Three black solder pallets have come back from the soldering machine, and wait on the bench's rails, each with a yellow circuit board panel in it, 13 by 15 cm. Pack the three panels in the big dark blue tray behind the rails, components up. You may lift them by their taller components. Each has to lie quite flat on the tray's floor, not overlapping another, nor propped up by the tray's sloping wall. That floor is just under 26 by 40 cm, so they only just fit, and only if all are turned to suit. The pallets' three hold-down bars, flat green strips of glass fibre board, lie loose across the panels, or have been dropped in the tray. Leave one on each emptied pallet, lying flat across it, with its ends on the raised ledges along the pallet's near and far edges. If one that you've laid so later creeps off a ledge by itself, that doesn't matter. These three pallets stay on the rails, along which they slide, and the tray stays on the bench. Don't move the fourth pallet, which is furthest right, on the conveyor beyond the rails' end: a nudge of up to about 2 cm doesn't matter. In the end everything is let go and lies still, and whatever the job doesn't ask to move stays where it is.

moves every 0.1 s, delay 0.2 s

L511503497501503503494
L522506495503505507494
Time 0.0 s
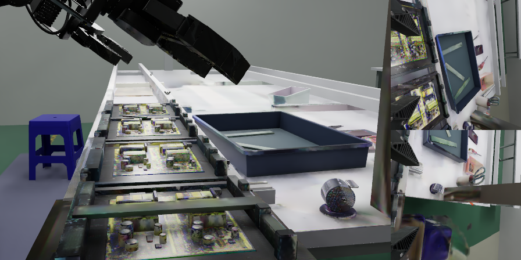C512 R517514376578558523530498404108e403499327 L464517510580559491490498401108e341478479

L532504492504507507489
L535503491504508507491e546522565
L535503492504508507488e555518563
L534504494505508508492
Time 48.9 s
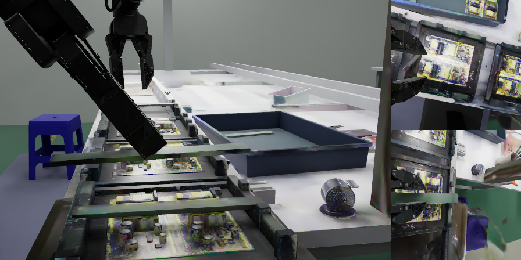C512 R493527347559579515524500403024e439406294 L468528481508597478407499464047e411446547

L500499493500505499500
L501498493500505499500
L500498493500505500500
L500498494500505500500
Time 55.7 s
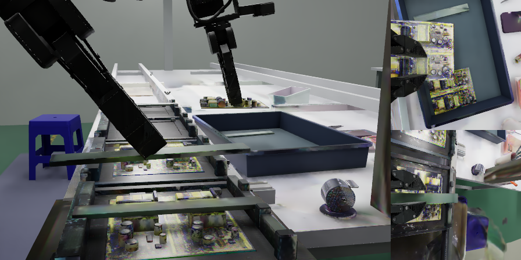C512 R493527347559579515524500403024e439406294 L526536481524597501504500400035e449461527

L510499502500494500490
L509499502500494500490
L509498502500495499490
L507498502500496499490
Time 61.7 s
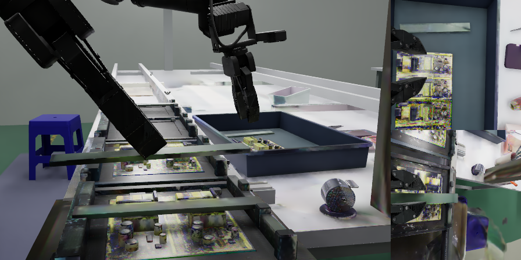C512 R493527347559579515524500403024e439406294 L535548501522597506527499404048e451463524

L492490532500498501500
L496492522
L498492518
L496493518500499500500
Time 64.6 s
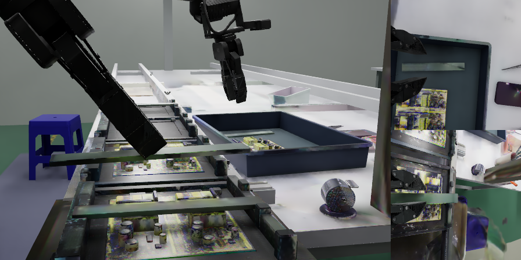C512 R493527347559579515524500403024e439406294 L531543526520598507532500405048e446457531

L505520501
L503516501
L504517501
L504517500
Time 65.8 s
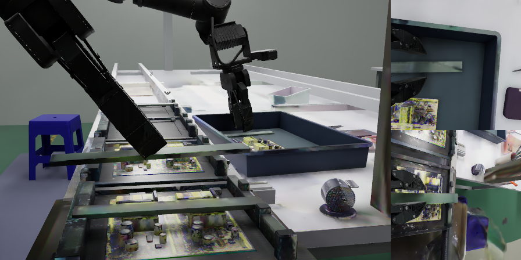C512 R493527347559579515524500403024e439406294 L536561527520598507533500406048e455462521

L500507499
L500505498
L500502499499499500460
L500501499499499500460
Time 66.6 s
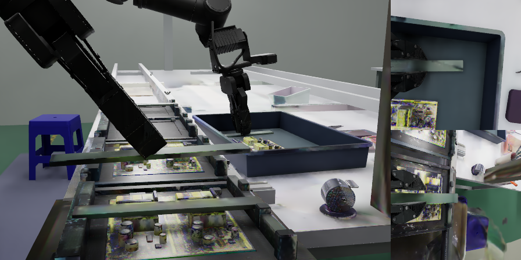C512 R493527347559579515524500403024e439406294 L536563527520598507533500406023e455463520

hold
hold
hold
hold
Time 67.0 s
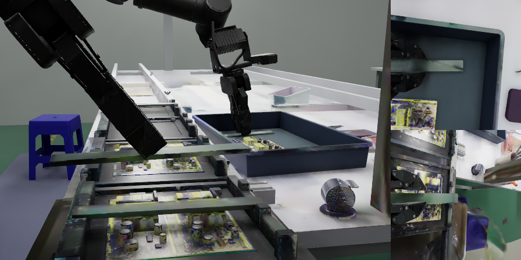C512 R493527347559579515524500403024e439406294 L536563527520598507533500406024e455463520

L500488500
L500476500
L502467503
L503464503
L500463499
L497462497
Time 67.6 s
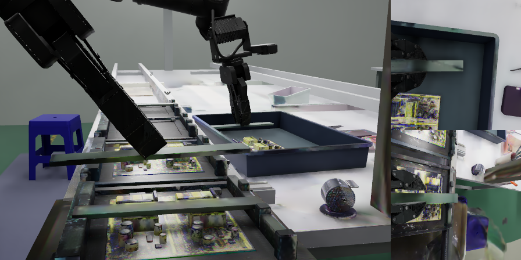C512 R493527347559579515524500403024e439406294 L535555526519598507533500406024e453461523

L492465493
L489468490500501499490
L485475486e479503514
L482478484500502499490e478505513
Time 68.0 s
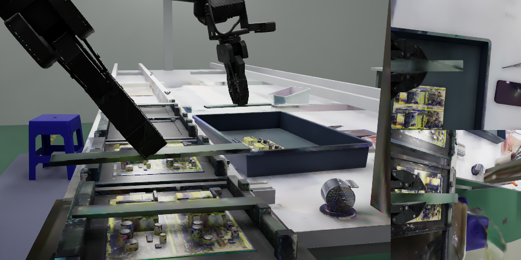C512 R493527347559579515524500403024e439406294 L532541523519598506533500406024e448458529

L479486480
L478490480
L476496478501501500490
L475498478501502500490
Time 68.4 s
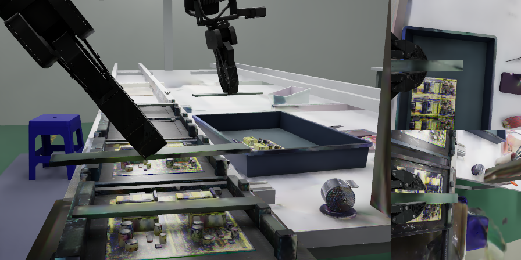C512 R493527347559579515524500403024e439406294 L524534515520598506532499405024e439459535

L475499478
L475499479500502499490
L475499478
L475499479
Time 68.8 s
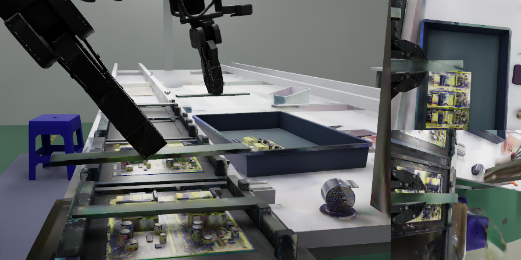C512 R493527347559579515524500403024e439406294 L514533505520598506530499405024e432460538

L476498478501502500490
L475498478e491494505
L475499477e491494505
L475499479500502500490
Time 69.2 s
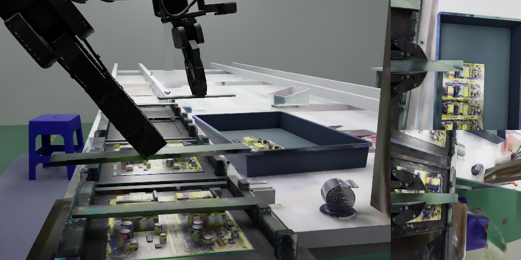C512 R493527347559579515524500403024e439406294 L504533496520598506528500404024e426460540

L476498478
L475499479
L475500477501502500490
L476500479
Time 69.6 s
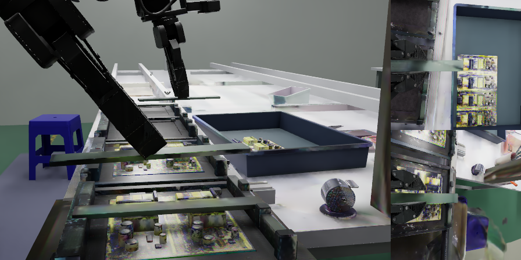C512 R493527347559579515524500403024e439406294 L494533486520598505527499404024e423460541

L485500487
L488499489e501495502
L488499489e502495502
L488498490500502499490
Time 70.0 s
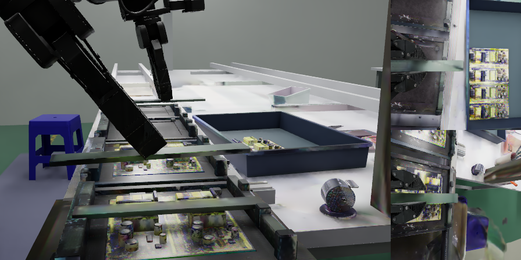C512 R493527347559579515524500403024e439406294 L485533478520598505525500403024e421461541

L491499492
L493499494
L494499495
L495499496
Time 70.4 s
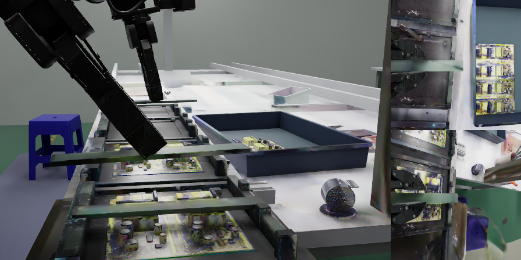C512 R493527347559579515524500403024e439406294 L481533474520598504524499403024e421460541

L496499497e505494501
L496500497e506493501
L498498499
L498498499
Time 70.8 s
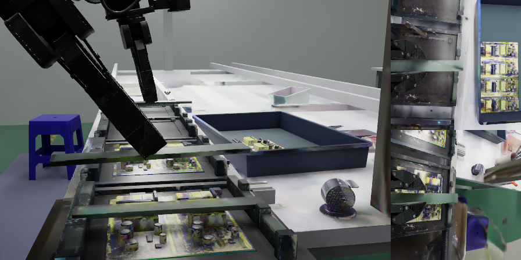C512 R493527347559579515524500403024e439406294 L478533471520598504524499403024e422460541

L499498499
hold
Le504496500
Le504496500
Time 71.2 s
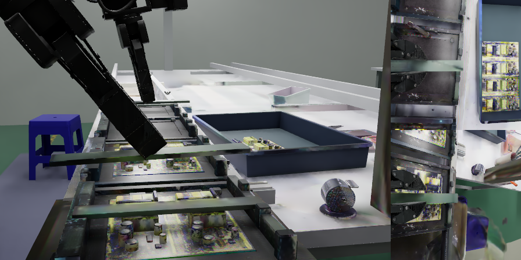C512 R493527347559579515524500403024e439406294 L477533471520598504524499403024e423459541

L502499501
hold
hold
hold
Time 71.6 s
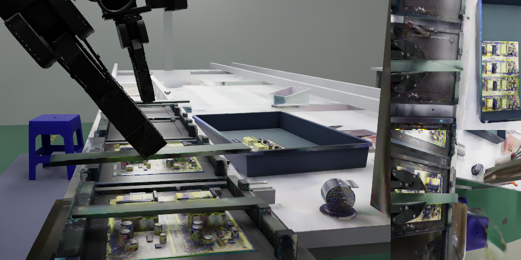C512 R493527347559579515524500403024e439406294 L477533470520598504524499403024e423459541

L500508500
L500514500
L498513500
L499511499
L499511499
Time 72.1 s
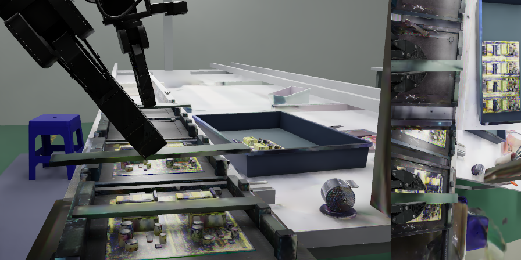C512 R493527347559579515524500403024e439406294 L478536471521598505524500403024e423460541

L498510499
L499508499e506497499
L500507499e507496499
L501503500
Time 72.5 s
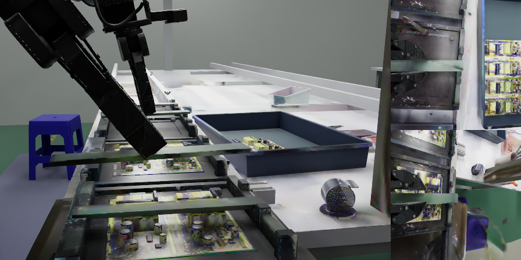C512 R493527347559579515524500403024e439406294 L477539471521598505524499403024e423461541

L500504500
L500505499
L500506499
L499505499
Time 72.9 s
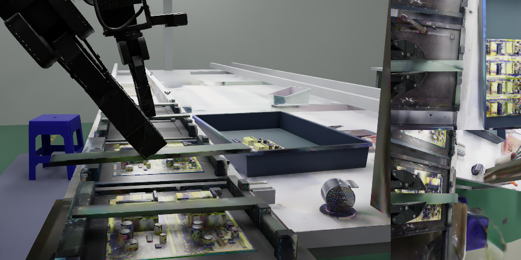C512 R493527347559579515524500403024e439406294 L477541471521598505524500403024e424460541

L499503500500501501525
L499502500500501501525e504496500
L500501499500500500522
L501500499500500500509
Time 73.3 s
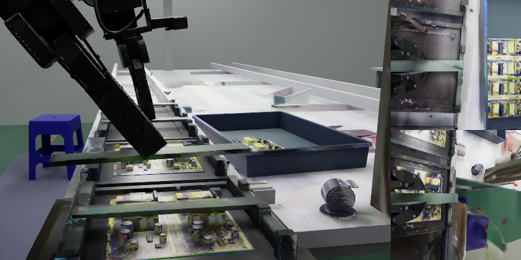C512 R493527347559579515524500403024e439406294 L477543471520598505524500403032e425460541

hold
hold
hold
hold
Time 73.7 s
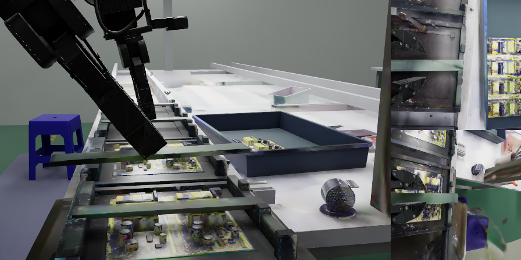C512 R493527347559579515524500403024e439406294 L477543470520598504523500403047e425459541

hold
hold
hold
hold
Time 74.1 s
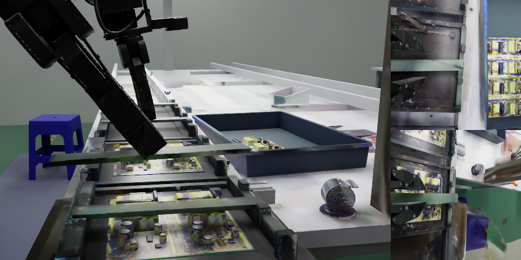C512 R493527347559579515524500403024e439406294 L477543470520598505523500403047e426459541

L500487500
L500475499500501500500
L503477491500509498500
L503485482500516498500
L501492477500518499500
L502494477500518499500
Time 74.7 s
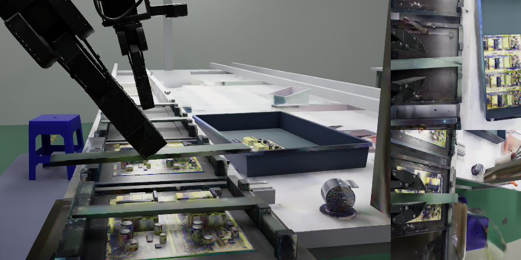C512 R493527347559579515524500403024e439406294 L477536468520598503515500401047e427457541

L501496477500519499500
L501496477500519499500
L502496477500518500500e525492490
L502496477500518500500e526490488
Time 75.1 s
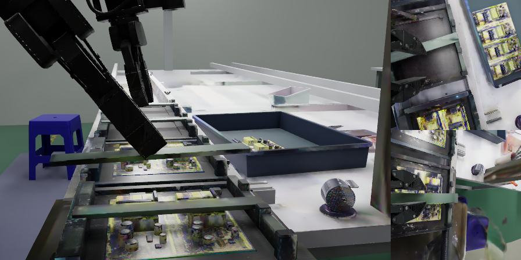C512 R493527347559579515524500403024e439406294 L477533458521598497488499401047e435457537

L502496479500519499500
L501497478500519499500
L502496478500519499500
L502496478500519499500
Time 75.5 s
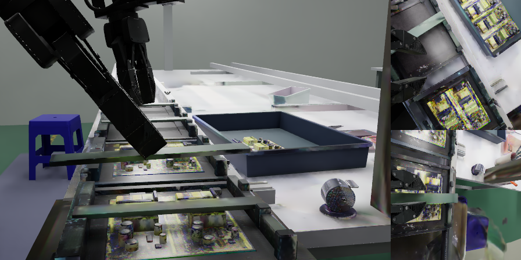C512 R493527347559579515524500403024e439406294 L477532448519598490461498408047e445455532

L502496478500518499500
L502496477500518499500
L502496478500518499500
L502496478500519499500
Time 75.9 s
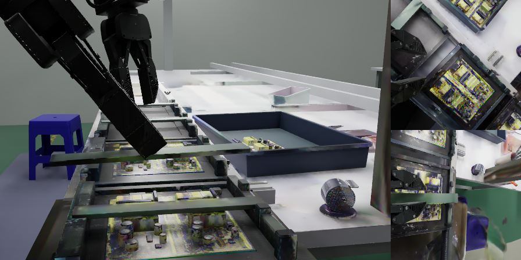C512 R493527347559579515524500403024e439406294 L477531438516597485437498422047e454453525

L503496477500519499500
L503496477500518498500
L502495477500518498500
L501495478500518499500
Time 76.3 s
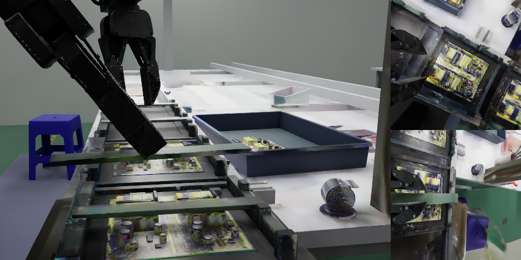C512 R493527347559579515524500403024e439406294 L477530429512597480418499442047e463451516

L503497486500511499500
L503497488500509500500
L501498487500511500500
L501497487499510499500
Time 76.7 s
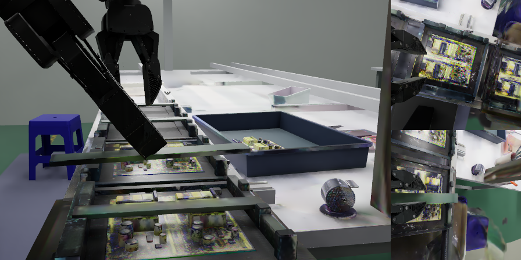C512 R493527347559579515524500403024e439406294 L477528421508597478408499461047e469451507

L500498492499507499500
L500499493500505500500e505490493
L500499493500505500500e506486492
L503498495500505499500
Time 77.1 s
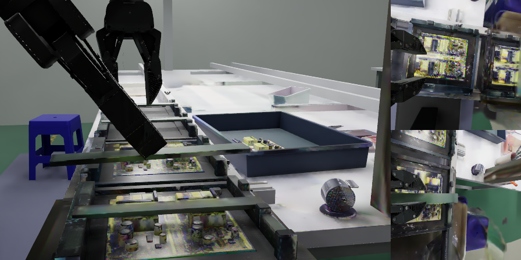C512 R493527347559579515524500403024e439406294 L476528417506597476404499473047e471451503

L501499495500505499500
L501499495500504499500
L500499495500504500500e504487494
L500499495500504500500e505484494
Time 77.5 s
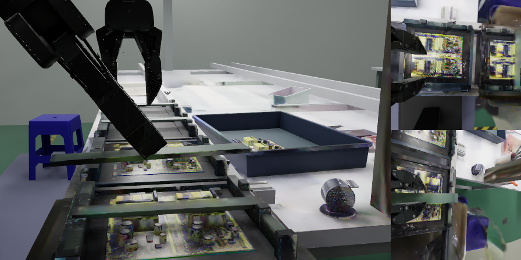C512 R493527347559579515524500403024e439406294 L477527414505597476402500480047e473447500

L502499499501503499500
hold
hold
hold
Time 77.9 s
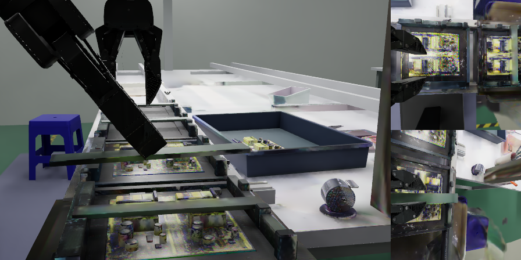C512 R493527347559579515524500403024e439406294 L477527412503597476401499484047e474444498

hold
L502510495
L503520489
L499525486500499501500
L499523487
L500518491
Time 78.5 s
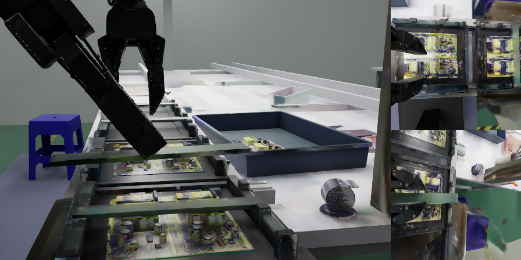C512 R493527347559579515524500403024e439406294 L478532410504597476401500484047e474446495

L499515495e500505495
L498514497e500504498
L499512499
L499509499
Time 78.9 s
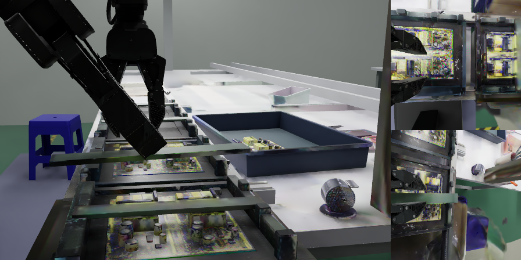C512 R493527347559579515524500403024e439406294 L479539407504597476401500484047e475451492

L498508499
L498507499
L498506499
L499505499
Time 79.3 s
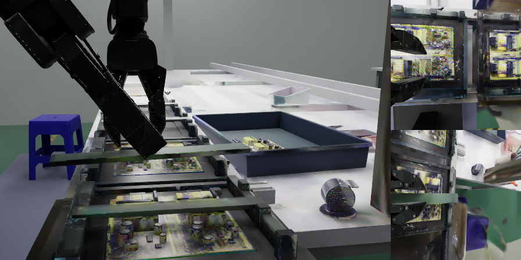C512 R493527347559579515524500403024e439406294 L479543407504597476401500484047e475452491

L499506499
L499506499
L498504499
L498502498499500500460
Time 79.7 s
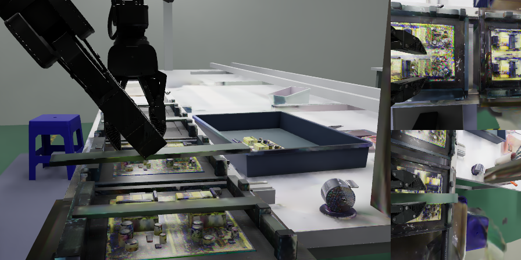C512 R493527347559579515524500403024e439406294 L479545407504597476401500484047e474453491

L499501498499500500460
L499500500500499500462
L499500500500499500466
L500501500500500501466
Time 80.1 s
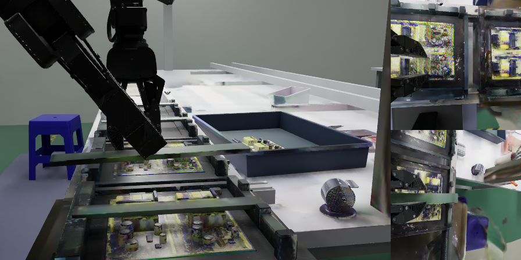C512 R493527347559579515524500403024e439406294 L478545406504597476401500484035e474454491

L500501500500500501466
hold
hold
hold
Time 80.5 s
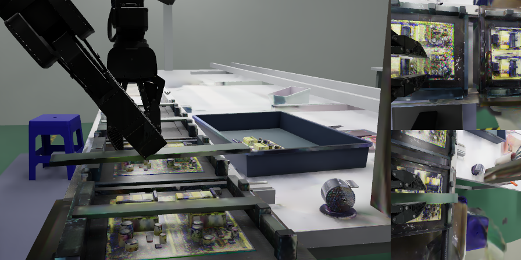C512 R493527347559579515524500403024e439406294 L478545406503597476401499483035e474454491

hold
L500497498
L500493497
L501483494
L502475490
